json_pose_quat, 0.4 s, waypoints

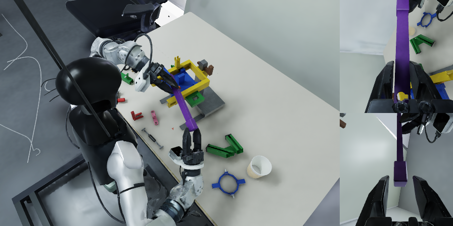R 196 -191 277, 49 63 60, -84 18 51, 32. L 233 -59 312, 33 -83 -46, -44 30 -85, 21. Camera -35 -357 824, 34 40 -85, 76 -65 0
{"right": {"position": [0.196, -0.191, 0.277], "rotation": [0.627, -0.048, 0.442, 0.640], "gripper": 0.032}, "left": {"position": [0.233, -0.059, 0.312], "rotation": [0.019, -0.285, 0.806, -0.519], "gripper": 0.021}}

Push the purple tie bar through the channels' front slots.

{"right": {"position": [0.198, -0.188, 0.282], "rotation": [0.628, -0.046, 0.441, 0.640], "gripper": 0.000}, "left": {"position": [0.232, -0.059, 0.312], "gripper": 0.000}}
